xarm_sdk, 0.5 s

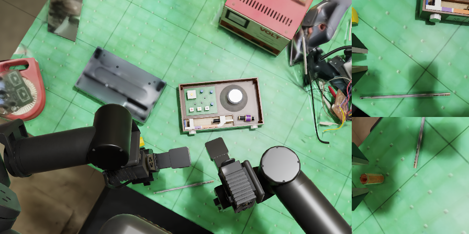R 216 -122 71, -18 -19 -97, 76 -64 -1, 34. L 198 105 55, 11 -15 -98, -78 -62 0, 19. Camera 202 35 1059, 14 8 -99, 48 -88 0
right.set_servo_cartesian([215.7, -122.2, 70.6, -179.1, 15.1, 50.1])
right.set_gripper_position(270)
left.set_servo_cartesian([197.8, 104.9, 54.5, 179.8, -10.6, -51.5])
left.set_gripper_position(148)

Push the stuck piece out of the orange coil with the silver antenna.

right.set_servo_cartesian([219.0, -125.1, 71.4, -180.0, 15.0, 50.2])
left.set_servo_cartesian([196.4, 93.1, 58.2, 179.8, -9.9, -50.0])
left.set_gripper_position(139)
